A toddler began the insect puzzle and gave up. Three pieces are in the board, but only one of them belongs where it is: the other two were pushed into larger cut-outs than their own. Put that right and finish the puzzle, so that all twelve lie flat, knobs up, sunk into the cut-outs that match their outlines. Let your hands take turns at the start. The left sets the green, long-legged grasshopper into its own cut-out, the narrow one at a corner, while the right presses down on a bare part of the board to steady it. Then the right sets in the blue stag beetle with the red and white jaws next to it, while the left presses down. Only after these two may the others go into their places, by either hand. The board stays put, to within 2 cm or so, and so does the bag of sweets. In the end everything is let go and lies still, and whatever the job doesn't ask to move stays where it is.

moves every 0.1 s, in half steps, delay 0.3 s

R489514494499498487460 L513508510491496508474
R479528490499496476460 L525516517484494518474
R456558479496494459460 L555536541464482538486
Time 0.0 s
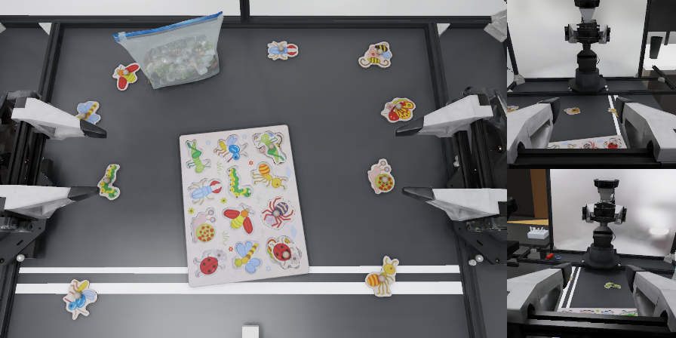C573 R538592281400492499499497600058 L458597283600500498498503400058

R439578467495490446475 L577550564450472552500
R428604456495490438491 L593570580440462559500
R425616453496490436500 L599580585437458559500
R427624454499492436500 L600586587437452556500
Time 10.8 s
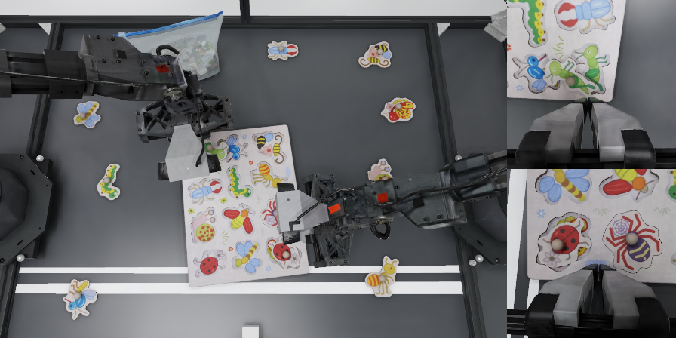C573 R516674273457590496491501600000 L471662314498600500401498485000

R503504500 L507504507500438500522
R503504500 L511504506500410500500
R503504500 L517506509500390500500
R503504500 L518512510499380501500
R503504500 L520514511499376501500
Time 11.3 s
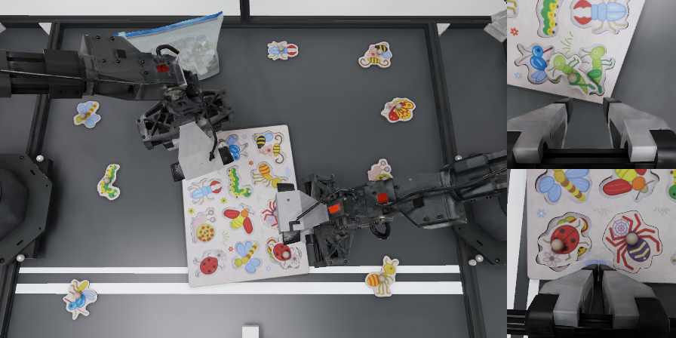C573 R516674273457590496491501600000 L472661315499600501409499460031

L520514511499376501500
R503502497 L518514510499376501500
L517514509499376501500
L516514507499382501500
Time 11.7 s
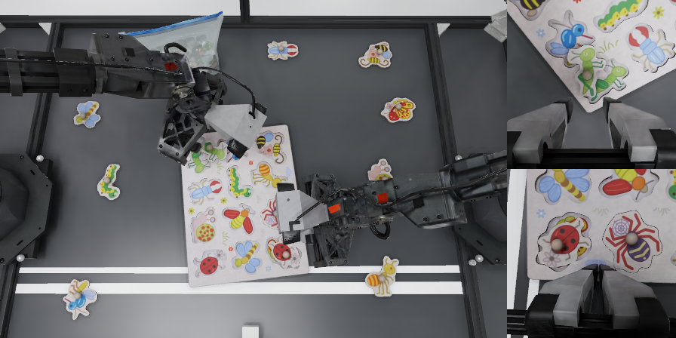C573 R516674273457590496491501600000 L474662316499600500463500407031

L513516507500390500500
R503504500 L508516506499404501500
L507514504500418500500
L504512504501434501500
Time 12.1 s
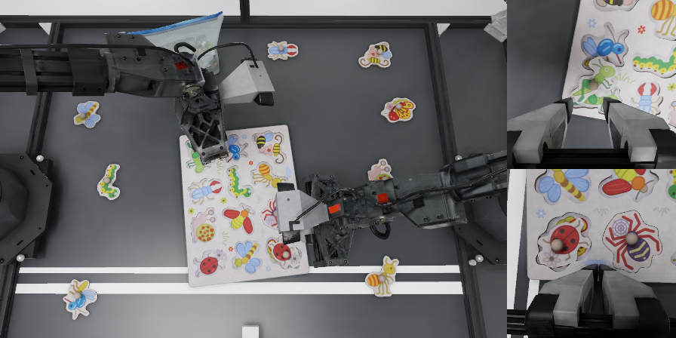C573 R516674273457590496492501600000 L476663316499600500540500408031

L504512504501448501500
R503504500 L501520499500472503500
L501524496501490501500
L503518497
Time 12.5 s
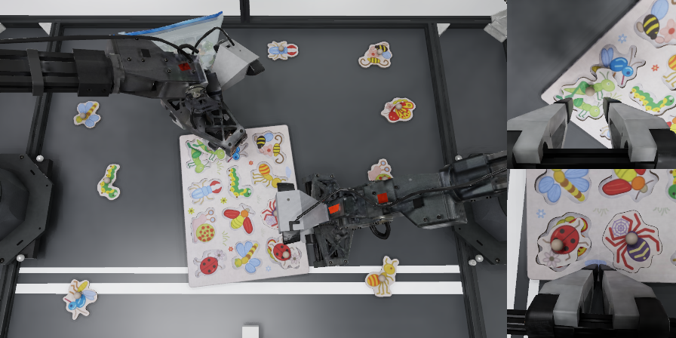C573 R516674273457590496492501600000 L477665316499600499580500440031

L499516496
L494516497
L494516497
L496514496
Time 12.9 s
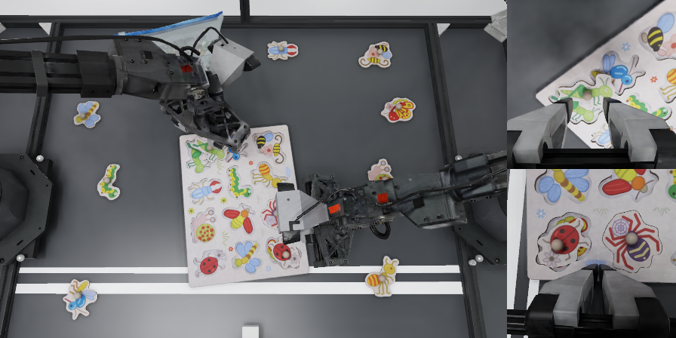C573 R516674273457590496492501600000 L478666316500600500585500447031

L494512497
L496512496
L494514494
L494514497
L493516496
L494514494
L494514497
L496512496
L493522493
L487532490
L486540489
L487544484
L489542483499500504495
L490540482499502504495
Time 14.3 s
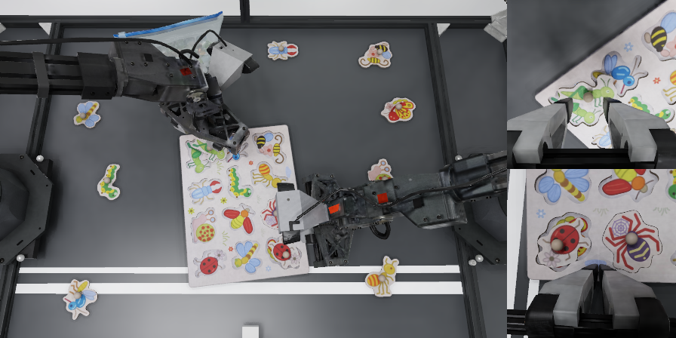C573 R516674273457590496492501600000 L477668316500600500585499447031

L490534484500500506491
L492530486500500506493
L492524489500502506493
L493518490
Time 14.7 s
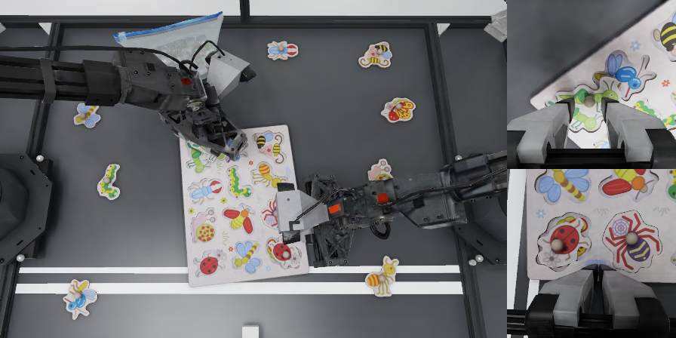C573 R516674273457590496492501600000 L476673314500600499585499448026

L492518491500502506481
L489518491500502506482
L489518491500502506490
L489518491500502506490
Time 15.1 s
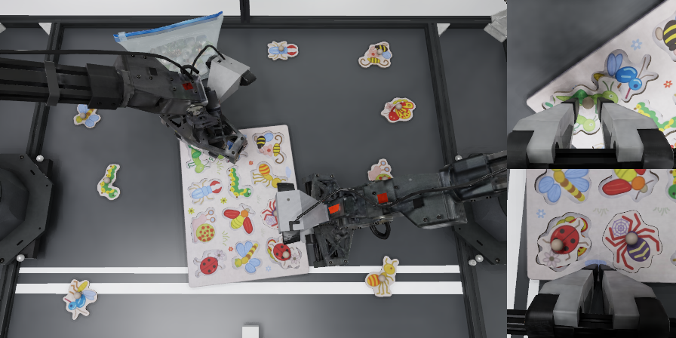C573 R516674273457590496492501600000 L476674314500600499585499448015

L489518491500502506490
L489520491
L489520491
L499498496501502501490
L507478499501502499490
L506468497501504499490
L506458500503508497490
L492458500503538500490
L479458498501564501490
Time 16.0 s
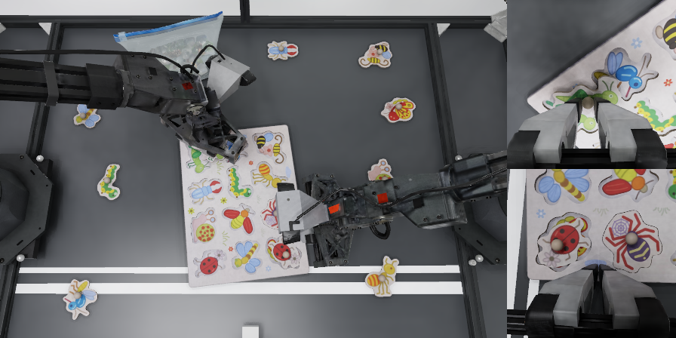C573 R516674273457590496492501600000 L476673313500600499585500448011

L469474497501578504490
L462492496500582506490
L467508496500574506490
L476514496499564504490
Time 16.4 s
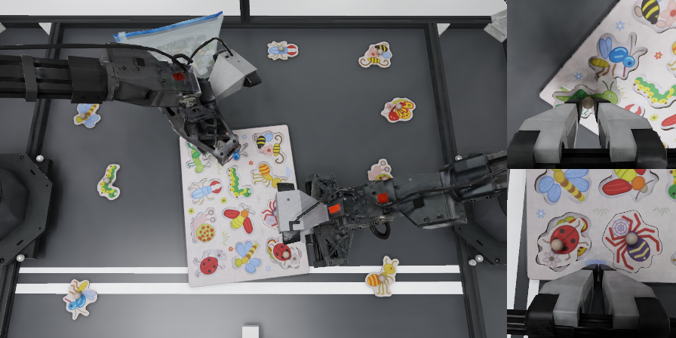C573 R516674273457590496492501600000 L474666313500600499568500426011

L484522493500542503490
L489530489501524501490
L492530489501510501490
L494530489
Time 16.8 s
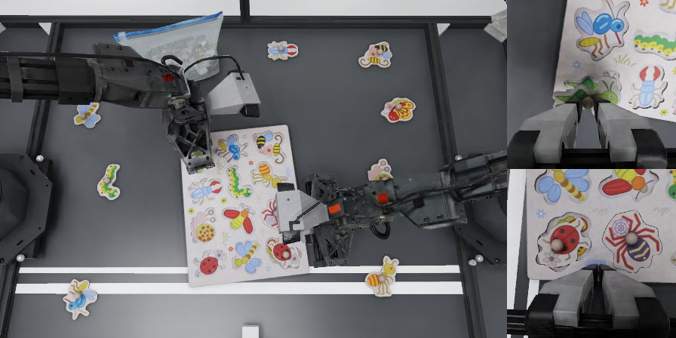C573 R516674273457590496492501600000 L470666312497600498529500404011

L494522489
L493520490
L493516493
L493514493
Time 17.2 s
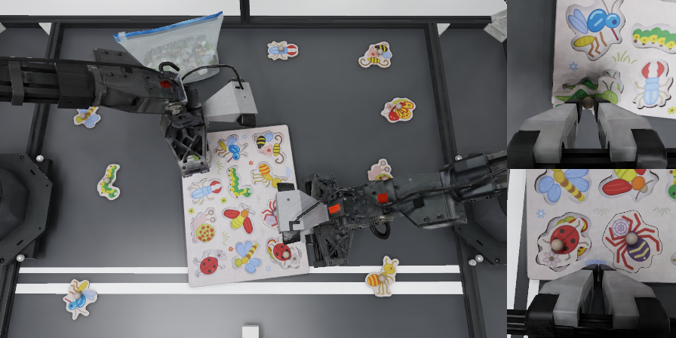C573 R516674273457590496492501600000 L469669312498600499523500403011

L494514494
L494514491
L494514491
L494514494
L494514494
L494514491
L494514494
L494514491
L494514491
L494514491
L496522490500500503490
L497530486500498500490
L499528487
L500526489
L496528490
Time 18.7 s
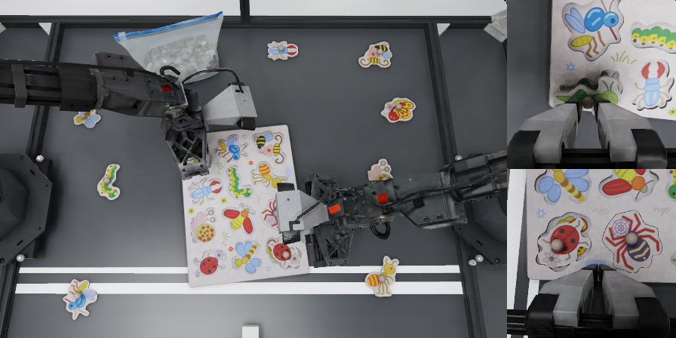C573 R516674273457590496492501600000 L469671311498600499523500403011

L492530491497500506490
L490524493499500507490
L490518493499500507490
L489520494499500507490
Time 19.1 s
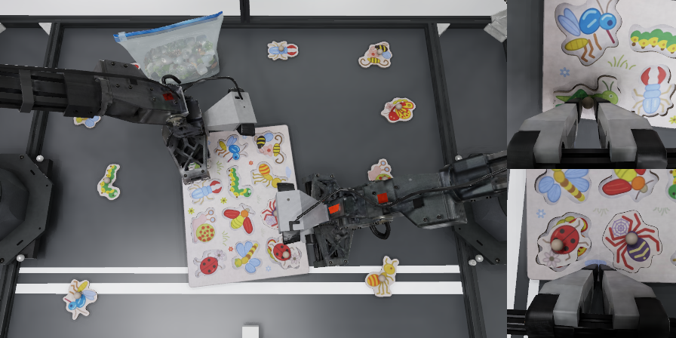C573 R516674273457590496492501600000 L469674310499600499523500403011

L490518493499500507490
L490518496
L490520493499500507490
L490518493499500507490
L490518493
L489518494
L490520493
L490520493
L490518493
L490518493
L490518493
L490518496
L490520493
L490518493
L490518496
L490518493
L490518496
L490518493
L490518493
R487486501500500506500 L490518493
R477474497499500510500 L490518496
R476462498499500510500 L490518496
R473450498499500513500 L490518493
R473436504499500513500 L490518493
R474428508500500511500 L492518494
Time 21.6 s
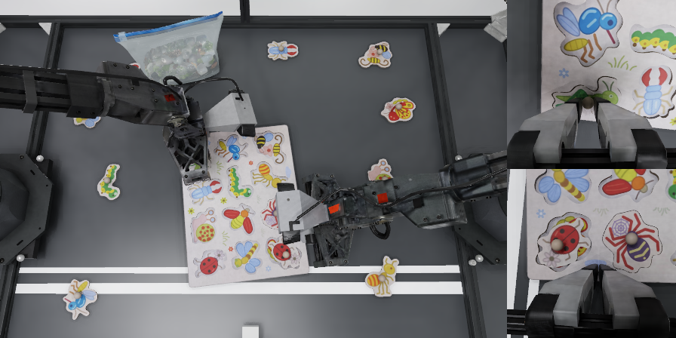C573 R516674273457590496492501600000 L469675310498600499524500403011

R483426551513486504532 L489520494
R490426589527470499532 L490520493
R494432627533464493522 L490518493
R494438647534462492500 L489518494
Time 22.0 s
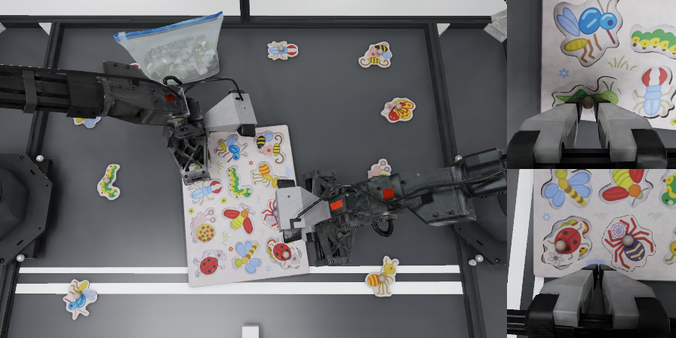C573 R516669274458590496489499599005 L469675310498600499524500403011

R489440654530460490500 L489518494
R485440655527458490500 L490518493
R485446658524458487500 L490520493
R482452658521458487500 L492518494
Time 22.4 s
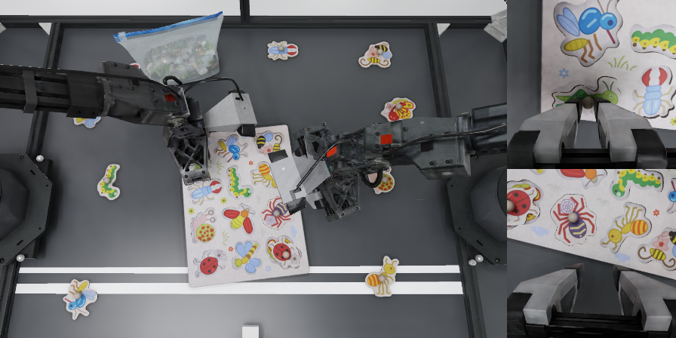C573 R518662295466594504463483591031 L469675310498600499524500403011

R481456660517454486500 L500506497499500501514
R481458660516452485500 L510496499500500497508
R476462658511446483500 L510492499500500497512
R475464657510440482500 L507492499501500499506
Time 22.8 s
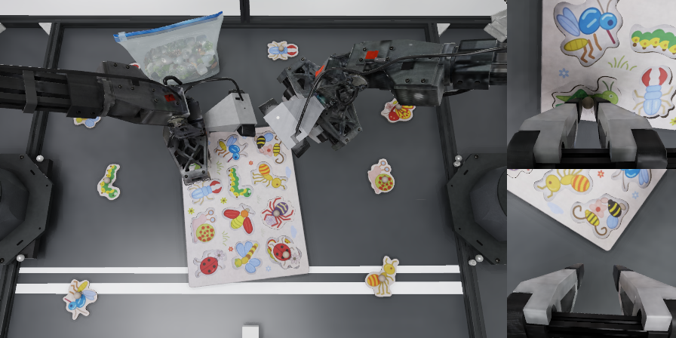C573 R518656322475597508435477572031 L469675310498600499524500403012

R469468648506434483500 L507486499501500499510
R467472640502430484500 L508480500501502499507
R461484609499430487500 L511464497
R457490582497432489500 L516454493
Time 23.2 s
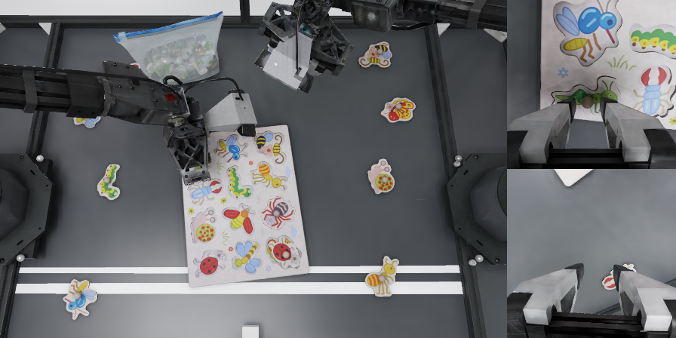C573 R516654348487599506410485541031 L469674310498600499524499403026

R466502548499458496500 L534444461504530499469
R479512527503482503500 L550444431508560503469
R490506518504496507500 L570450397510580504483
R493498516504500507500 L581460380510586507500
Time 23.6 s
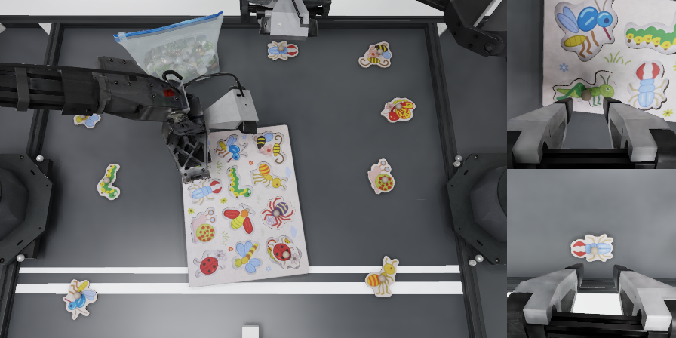C573 R512657366497600499400497500031 L470670309497600499522500402025

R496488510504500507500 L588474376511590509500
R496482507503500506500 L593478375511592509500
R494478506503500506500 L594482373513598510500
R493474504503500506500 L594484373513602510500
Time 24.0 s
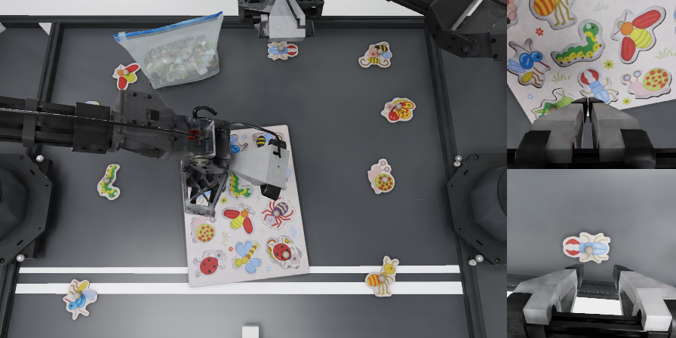C573 R511662368497600499400497495031 L481662293495600505475504403000

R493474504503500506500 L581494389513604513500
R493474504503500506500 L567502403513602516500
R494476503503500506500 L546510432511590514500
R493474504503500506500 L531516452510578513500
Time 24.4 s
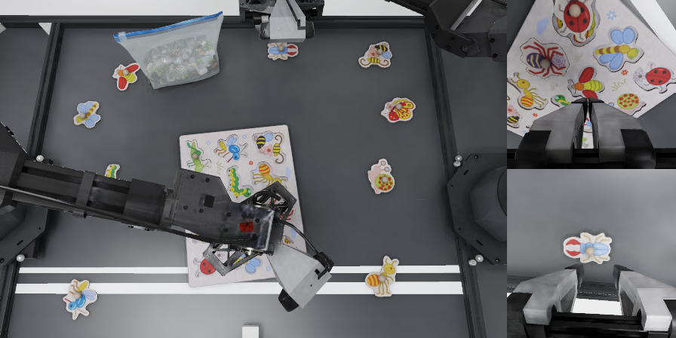C573 R511663369497600499400497495031 L498659271494599515422505438000

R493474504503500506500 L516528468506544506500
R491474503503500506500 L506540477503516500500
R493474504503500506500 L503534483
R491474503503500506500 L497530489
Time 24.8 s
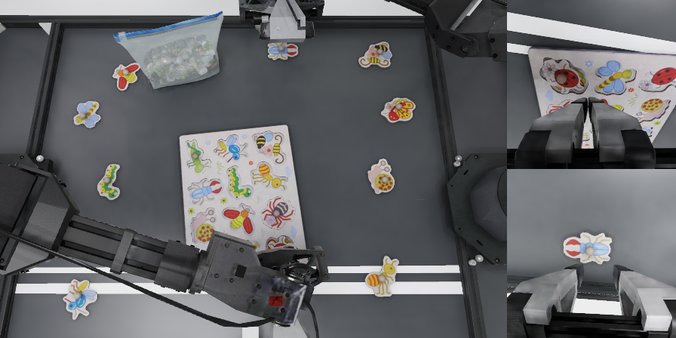C573 R511663369497600499400497495031 L505663260494597524401497487000

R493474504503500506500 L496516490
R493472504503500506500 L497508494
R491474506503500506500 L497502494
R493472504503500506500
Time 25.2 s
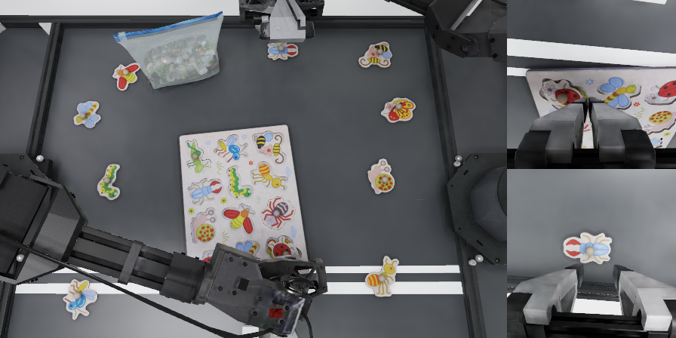C573 R511663369497600499400497495031 L505668257496597524400498492000

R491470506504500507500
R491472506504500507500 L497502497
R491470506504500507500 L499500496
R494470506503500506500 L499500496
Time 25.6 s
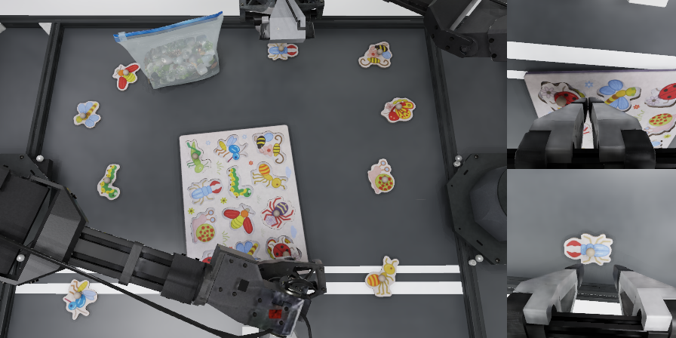C573 R511664369498600498400498495031 L505669257496597525400498492000

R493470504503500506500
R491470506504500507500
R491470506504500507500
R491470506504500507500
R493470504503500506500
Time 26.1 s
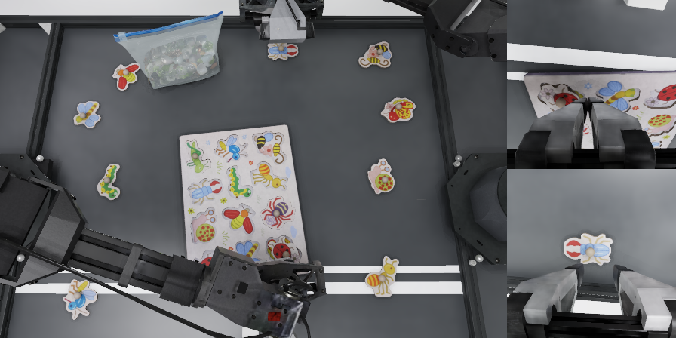C573 R511664369498600499400498495031 L505669257496597525400498492000

R493470504503500506500
R491470506504500507500
R491470506504500507500
R493472504503500506500
R494482506504500507500 L503506503
R496494504504500507500 L503514503
R499504507503500506500 L501522501
R499508507503500506500 L499528501
R501514510503500506500 L499522501
R501514510503500506500 L497520500
R501512510503500506495 L497516500
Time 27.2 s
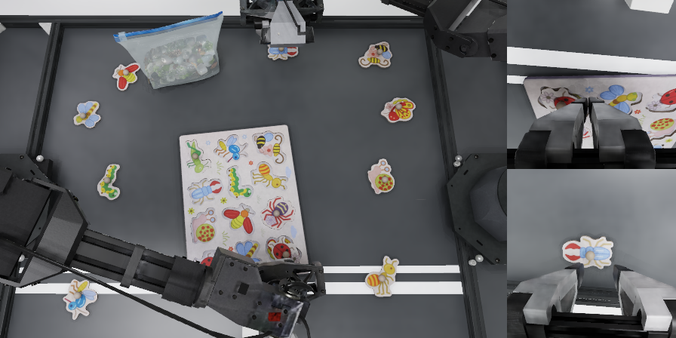C573 R512667369497600499400497495031 L505671257496597525400498492000

R500508511503500506495 L497516500500500503500
R497502508503500506491 L496514499
R496498507501500504493 L496514501501500504500
R494490506501500504493 L494514500
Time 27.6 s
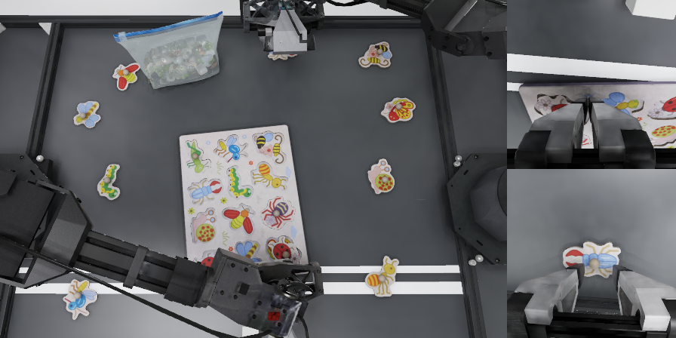C573 R513673370497600499400497495028 L505674257496597525400498492000

R493484504 L493518501
R493484504501500504481 L496516501
R493482504503500506482 L493518501
R491482503503500506489 L493516501
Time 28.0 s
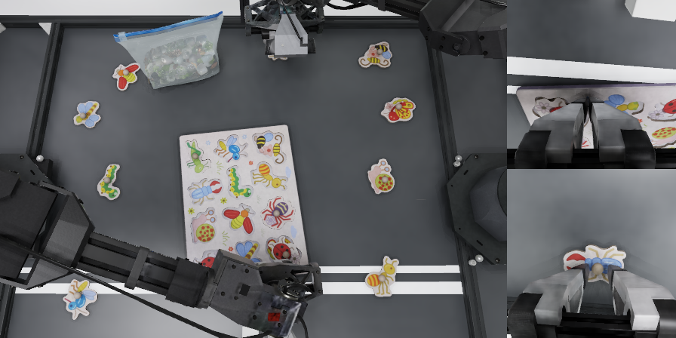C573 R514676370497600499400497495018 L505674257496597526400498492000

R493482504503500506489 L493516501
R493482504503500506489 L493516501
R493482504 L493516501
R493482504 L493516501
R490458510504500507490 L493516501
R486436514507500510490 L493516501
R486432497507500510490 L493516501
R483428477507500510490 L494516500
R481422432507498510490 L493516501
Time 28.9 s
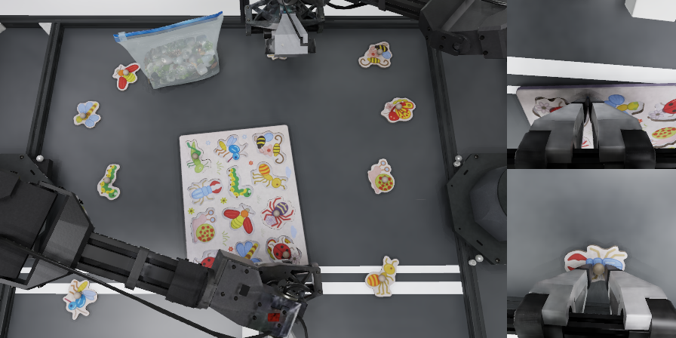C573 R514676370497600499400497496012 L505674257496597526400498492000

R472424387504496507490 L493516501
R453426355504490507490 L493516501
R443432340503486506490 L493516501
R433432344504486507490 L493516501
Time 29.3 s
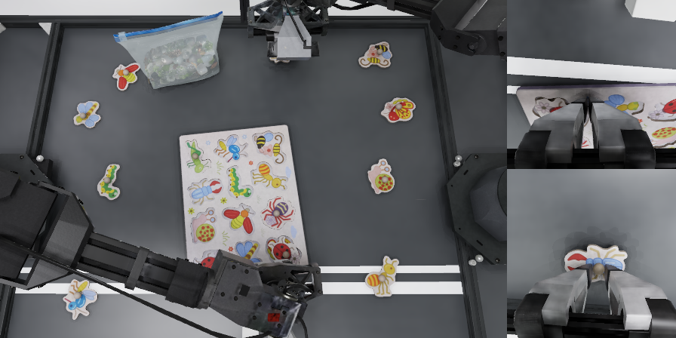C573 R515672364498600499400497497012 L505674257496597526400498492000

R427430347503486509490 L494514500
R420432354503486509490 L494516500
R416432355503484509490 L494516503
R405432358503482511490 L494516503
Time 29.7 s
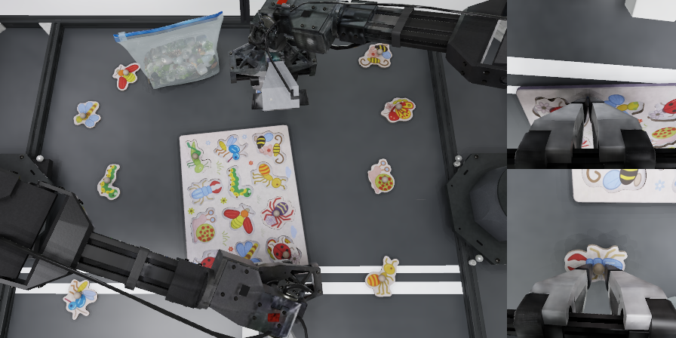C573 R506666337499600498401499489012 L505674257496597526400498492000

R399440361503482511490 L494516500
R400456368501482507490 L493516501
R402462375501480507490 L494516503
R410476398500474508490 L493516501
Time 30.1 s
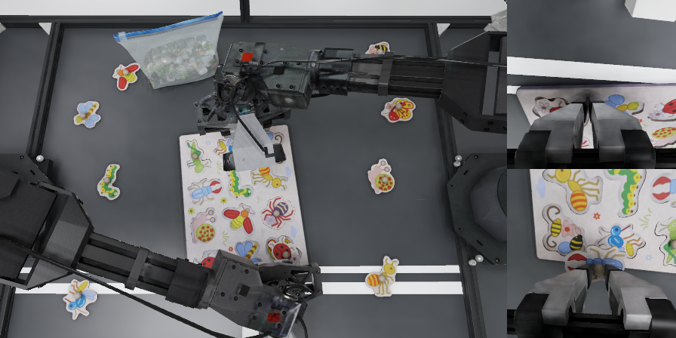C573 R493660312498600499402498480012 L505674257496597526400498492000

R418488415500472508490 L493516501
R445504456500480508490 L494516500
R468516493500490508490 L494516500
R480508511499496510490 L493516501
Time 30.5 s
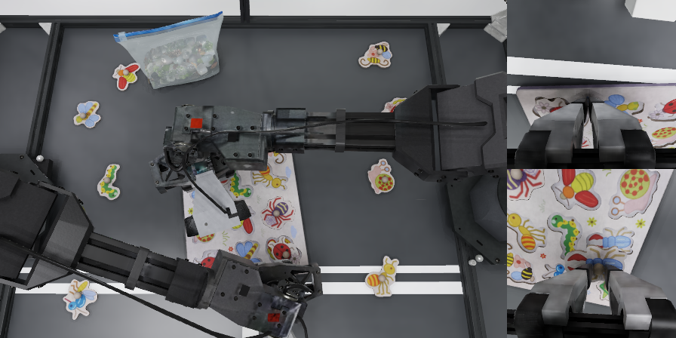C573 R478660291499600500406499466012 L505674257496597526400498492000

R483498514499500510490 L493516501
R489488511499502507490 L493516501
R493480504500500506490 L493516501
R493474501499500507490 L494516503
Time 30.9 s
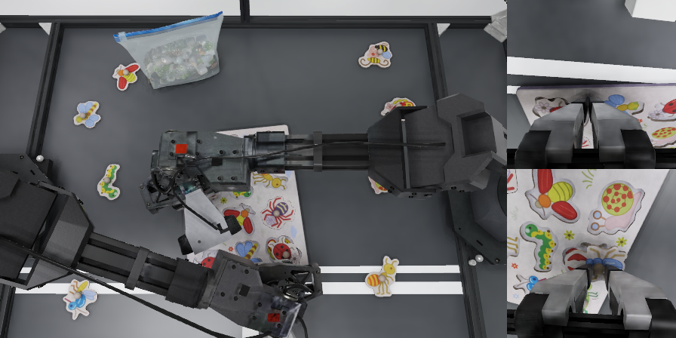C573 R474667288498600500409498459012 L505674257496597526400498492000

R492472500499500507490 L493516501
R490470501499500507490 L494514500
R492470500499500507490 L494516500
R490470501499500507490 L493516501
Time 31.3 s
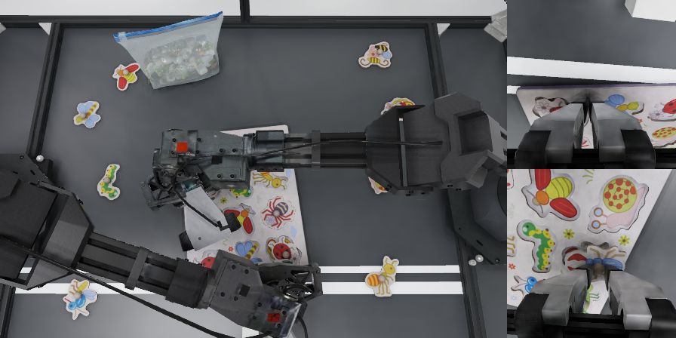C573 R474669289498600500409498460012 L505674257496597526400498492000

R490468501499500507490 L493516501
R490468499499500507490 L493516501
R490470501499500507490 L496514501
R490470501499500507490 L494514500
R490468501499500507490 L494516503
R490470499499500507490 L493516501
R490470501499500507490 L493516501
R490468501499500507490 L494516503
R491480508499498507490 L494516503
R494490514499498507490 L493516501
R497498517499500507490 L494516503
R497500514499500507490 L494516500
R497496508497500506490 L494516503
R494492503 L494516500
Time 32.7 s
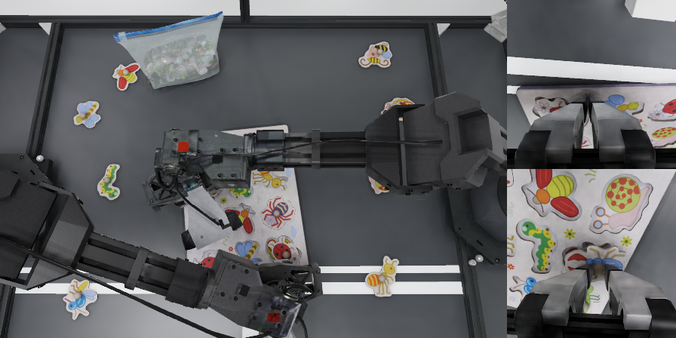C573 R475671290498600500409498459012 L505674257496597526400498492000

R494488500499500504490 L493516501
R493484501 L494516503
R493478501 L493516501
R493478501 L494516503
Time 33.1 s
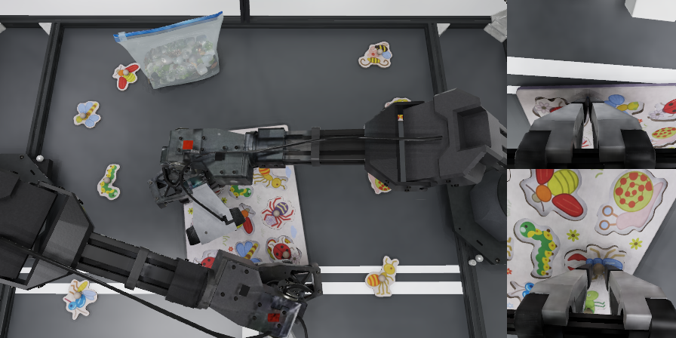C573 R475674291499600499409498459012 L505674257496597526400498492000

R493478499 L493516501
R493478501 L494516500
R493478501 L493516501
R493478501 L494516500
R493478501 L494516500
R493478499 L494516500
R494480503 L494516503
R494480500 L494516500
R494480500 L494516500
